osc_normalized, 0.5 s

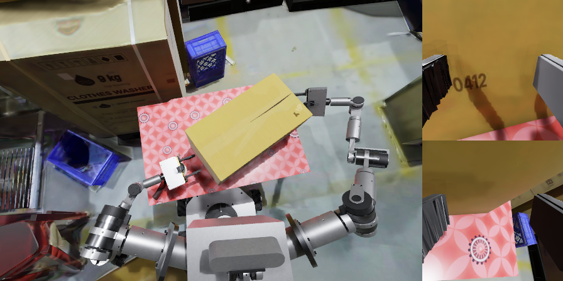R 579 -410 144, 27 86 -43, 74 10 67, 72. L 276 133 137, 33 -94 -9, -94 -33 -5, 72. Camera 103 65 1116, 28 -2 -96, -7 -100 0

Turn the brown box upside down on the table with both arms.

[-0.080, 0.118, -0.019, -0.001, 0.004, -0.002, -0.99, 0.062, -0.112, -0.003, 0.000, 0.000, 0.000, -1.00]
